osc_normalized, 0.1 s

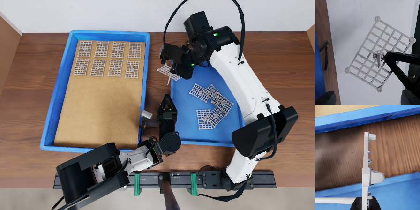R 397 -29 226, 15 47 -87, 96 -27 2, 3. L 287 -5 191, 100 -1 -2, 2 0 100, 49. Camera 55 28 794, 34 0 -94, 0 -100 0

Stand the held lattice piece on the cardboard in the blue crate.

[0.000, 0.000, 0.000, -0.001, 0.006, -0.003, 1.00, 0.018, -0.003, 0.000, 0.000, 0.000, 0.000, -0.08]
